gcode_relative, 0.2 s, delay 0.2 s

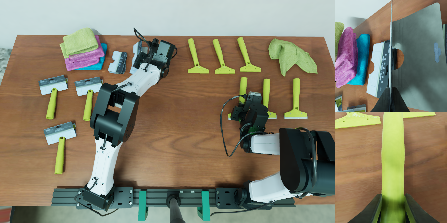R 373 -295 44, 82 -15 -55, -18 -98 0, 22. L 554 155 91, 62 56 -55, 1 -70 -71, 1. Camera 64 34 794, 34 -1 -94, 0 -100 1

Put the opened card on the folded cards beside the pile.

T1 G91 G1 X-0.6 Y-0.2 Z-13.2 A0.1 B0.1 C0.3 S0.0
T2 G91 G1 X1.7 Y0.4 Z-12.3 A0.1 B0.2 C0.0 S0.0
